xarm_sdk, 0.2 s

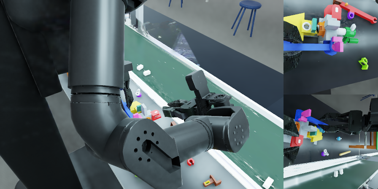R 216 -198 172, -5 83 -55, 100 7 2, 23. L 124 -42 92, -3 -42 -91, -100 8 0, 16. Camera -169 -601 717, 42 62 -66, 83 -56 0
right.set_servo_cartesian([215.7, -197.9, 172.1, 178.0, -56.5, 95.8])
right.set_gripper_position(203)
left.set_servo_cartesian([124.5, -41.8, 91.6, 180.0, -24.7, -94.4])
left.set_gripper_position(144)

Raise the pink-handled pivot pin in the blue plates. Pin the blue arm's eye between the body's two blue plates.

right.set_servo_cartesian([175.9, -167.4, 162.5, 181.2, -50.2, 86.7])
right.set_gripper_position(202)
left.set_servo_cartesian([124.2, -41.7, 91.6, 179.9, -24.7, -94.4])
left.set_gripper_position(0)
